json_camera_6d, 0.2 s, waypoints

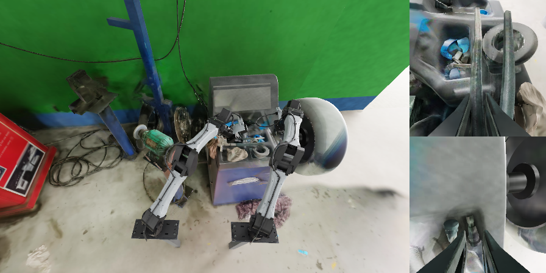R 472 -49 1004, 22 22 95, 97 -14 -19, 20. L 212 14 952, 79 38 48, 0 79 -61, 17. Camera 1676, 0 -62 -79
{"right": {"position": [0.472, -0.049, 1.004], "rotation": [-0.090, -0.965, 0.246, 0.972, -0.140, -0.190], "gripper": 0.020}, "left": {"position": [0.212, 0.014, 0.952], "rotation": [0.610, -0.486, -0.626, -0.002, 0.789, -0.615], "gripper": 0.017}}

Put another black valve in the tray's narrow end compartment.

{"right": {"position": [0.469, -0.041, 1.009], "rotation": [-0.094, -0.953, 0.287, 0.974, -0.147, -0.170], "gripper": 0.019}, "left": {"position": [0.213, 0.029, 0.969], "rotation": [0.635, -0.488, -0.599, 0.004, 0.777, -0.629], "gripper": 0.029}}
